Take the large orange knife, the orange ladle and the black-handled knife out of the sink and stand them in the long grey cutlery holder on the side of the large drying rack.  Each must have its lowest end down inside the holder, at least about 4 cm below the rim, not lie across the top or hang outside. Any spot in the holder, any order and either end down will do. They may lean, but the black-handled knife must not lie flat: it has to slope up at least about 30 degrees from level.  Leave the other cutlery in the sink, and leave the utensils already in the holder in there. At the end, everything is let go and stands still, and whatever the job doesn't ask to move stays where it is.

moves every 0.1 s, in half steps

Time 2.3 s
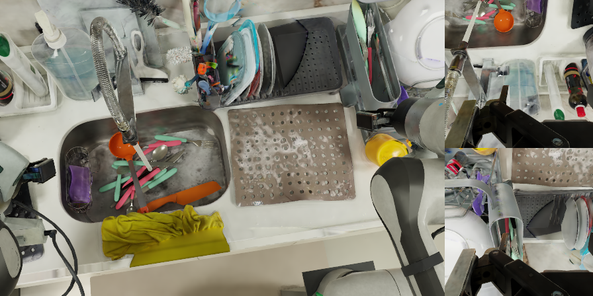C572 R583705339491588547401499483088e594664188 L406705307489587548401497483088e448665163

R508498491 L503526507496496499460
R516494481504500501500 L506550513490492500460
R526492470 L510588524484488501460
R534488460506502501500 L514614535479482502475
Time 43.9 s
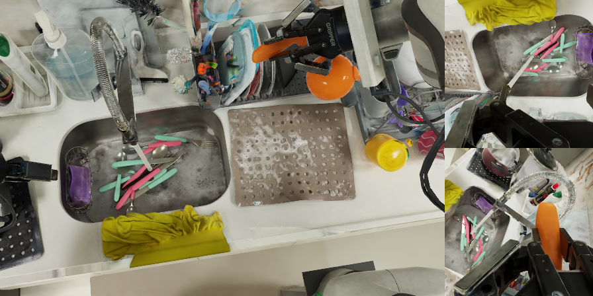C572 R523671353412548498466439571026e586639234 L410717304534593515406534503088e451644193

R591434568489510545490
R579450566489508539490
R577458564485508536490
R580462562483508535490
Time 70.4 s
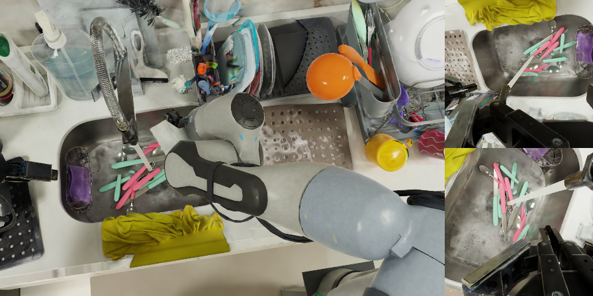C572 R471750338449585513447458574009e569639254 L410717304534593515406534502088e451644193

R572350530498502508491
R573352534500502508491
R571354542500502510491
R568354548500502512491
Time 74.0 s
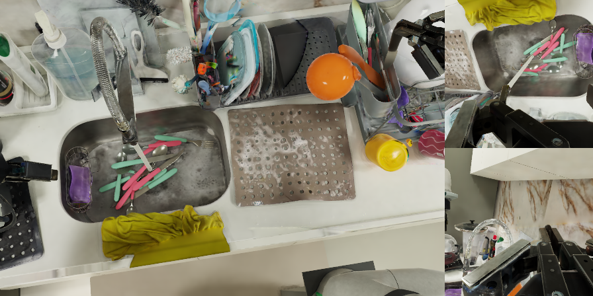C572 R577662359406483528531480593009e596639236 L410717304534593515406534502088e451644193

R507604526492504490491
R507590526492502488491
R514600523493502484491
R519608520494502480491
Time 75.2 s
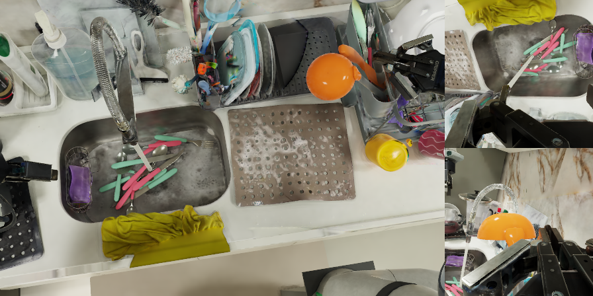C572 R576687359404494526527473592009e596639245 L410717304534593515406534502088e451644193

R512580512492500476491
R511578514490500476491
R511576514490500476491
R511570514492500478491
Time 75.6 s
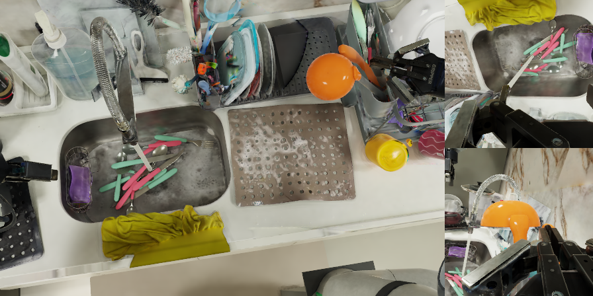C572 R575692359403499525525471593009e596639245 L410717304534593515406534502088e451644193

R511568514492500480491
R511568514492500480491
R511570516492500478491
R511568516492502478491
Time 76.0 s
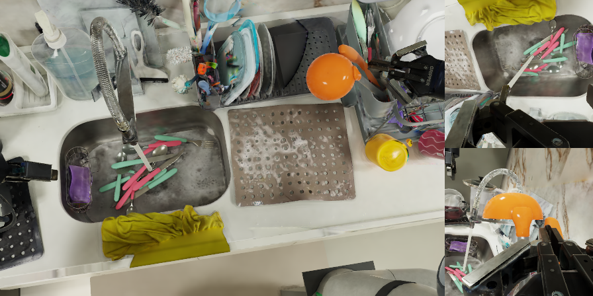C572 R575694359403501525523470592009e596639246 L410717304534593515406534502088e451644193

R511562514492502480491
R513556515491502482491
R514552513491500484491
R514550513490500486491
R514550513490500486491
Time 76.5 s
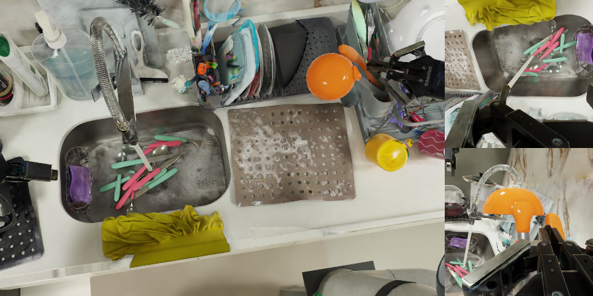C572 R575696359403503525523470592009e596639246 L410717304534593515406534502088e451644193

R514550513490502486491
R512542512492502488491
R510526510496500491491
R507512507
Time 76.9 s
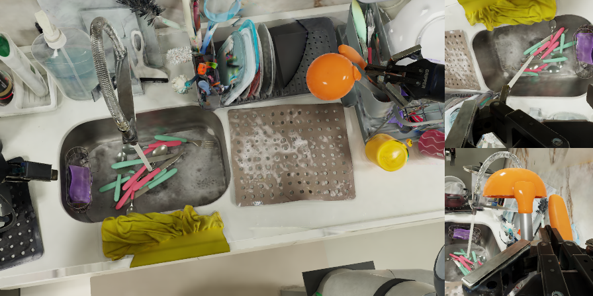C572 R576702360404509526522472593009e595638249 L410717304534593515406534502088e451644193

R507500505
R504496503
R502494500
R502494498
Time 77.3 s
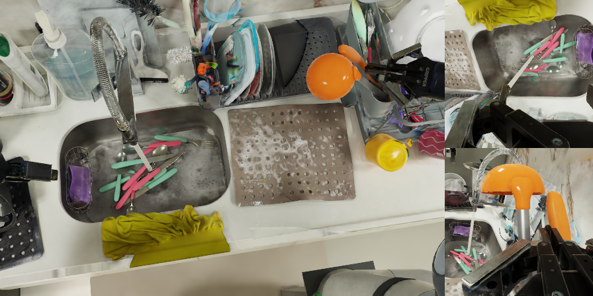C572 R577702361404511525521472594009e595638250 L410717304534593515406534502088e451644193

R502494498
R500496498
R500496498
R501496496
R501496496
R501496496500500502531
R501498496500500502531
R500498498500500502531
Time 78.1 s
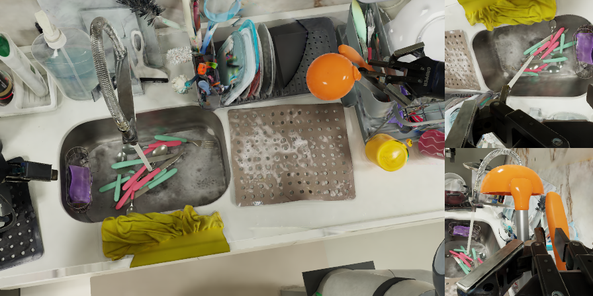C572 R577702361404510525522472593020e595638250 L410717304534593515406534502088e451644193

R498498498500500500519
R496500497500500500507
R494502497
R494500497
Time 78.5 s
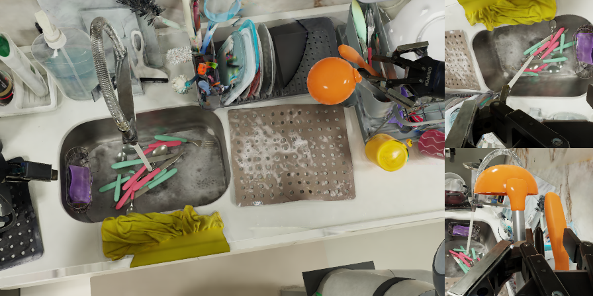C572 R578702361404510526522471593039e595638250 L410717304534593515406534502088e451644193

R494500497
R494502497
R494500497
R494500497
R494500497
R508490491499502496500
R521478488496504489500
R526468483494508477500
R529458485493514464500
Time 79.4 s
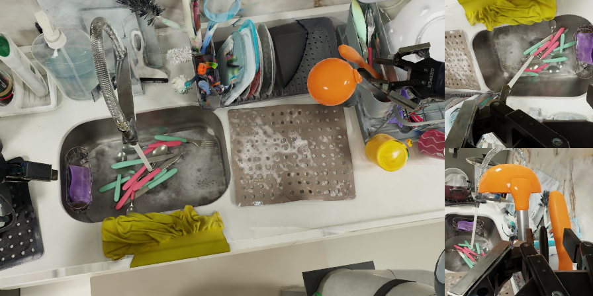C572 R579701359405517525520472594039e595639245 L410717304534593515406534502088e451644193

R541450488492518456540
R549444489491520451540
R559450491494518456540
R562462496495514464534
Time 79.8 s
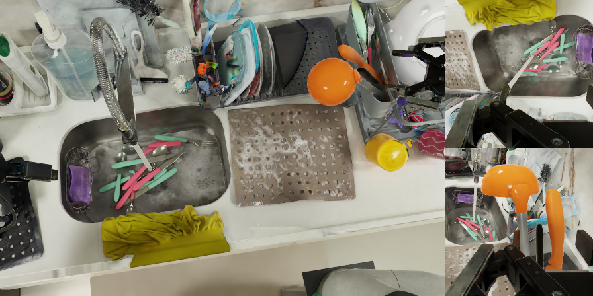C572 R585695356413539530520472594072e593640231 L410717304534593515406534502088e451644193

R557478501495512473522
R551490508494508478509
R542496512495508483500
R534496515494506487500
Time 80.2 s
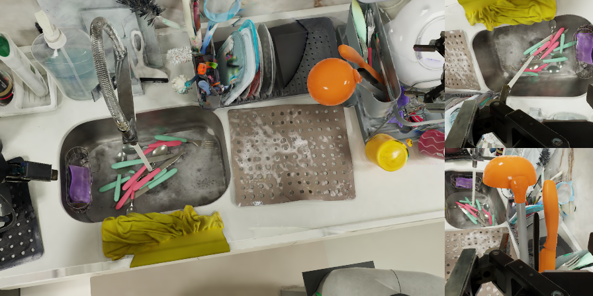C572 R591693355418547532520471594087e592640228 L410717304534593515406534502088e451644193

R530494514494506487500
R530492512494506487500
R530490512495508485500
R531488510495508485500
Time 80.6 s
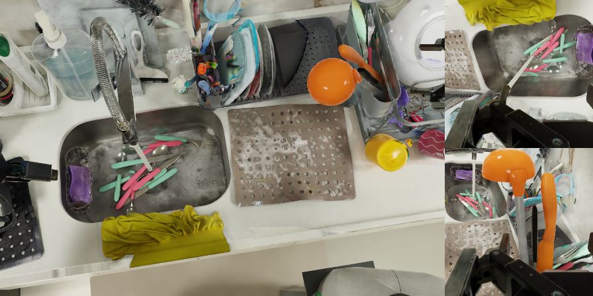C572 R595692355421552532520472594087e592640228 L410717304534593515406534502088e451644193

R525488509497508485500
R519490510498506489500
R513492509499506494500
R511492508499504496500
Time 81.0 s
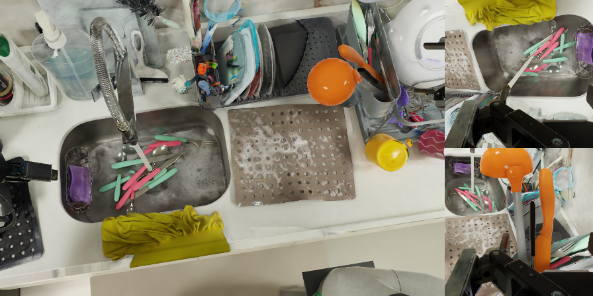C572 R596691355423555533520472594087e591640228 L410717304534593515406534502088e451644193

R511494508499504496500
R511494506
R509494506
R505496505
R503500505
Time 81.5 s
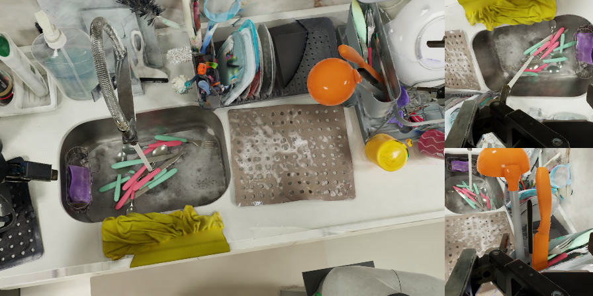C572 R597690355425557534521472594087e590640228 L410717304534593515406534502088e451644193

R502502502
hold
hold
hold
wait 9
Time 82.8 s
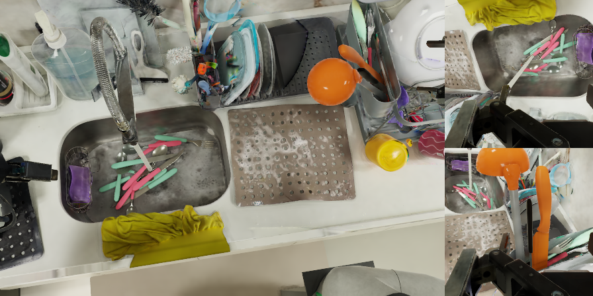C572 R597691356425557534521472594088e590640228 L410717304534593515406534502088e451644193

hold
hold
hold
hold
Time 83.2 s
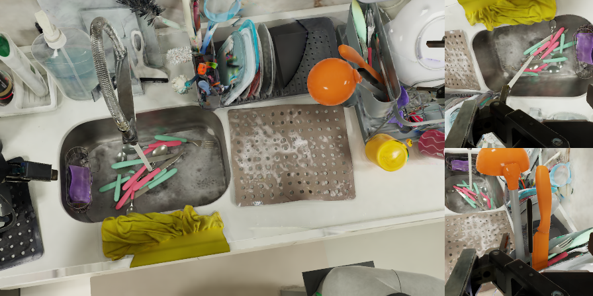C572 R597691356425557534521472594088e590640228 L410717304534593515406534502088e451644193

hold
hold
hold
hold
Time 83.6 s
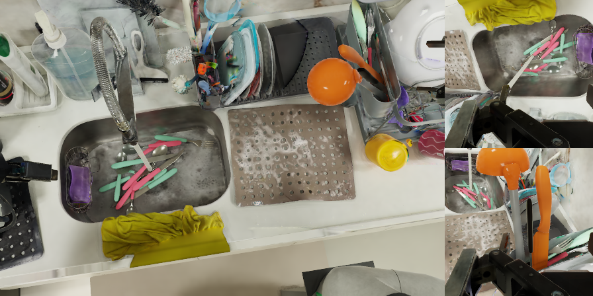C572 R597691356425557534521472594088e590640228 L410717304534593515406534502088e451644193

hold
hold
hold
hold
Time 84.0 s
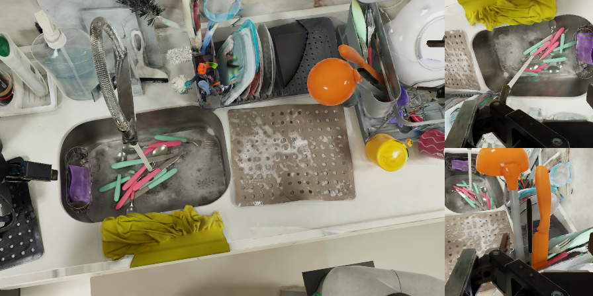C572 R597691356425557534521472594088e590640228 L410717304534593515406534502088e451644193

done
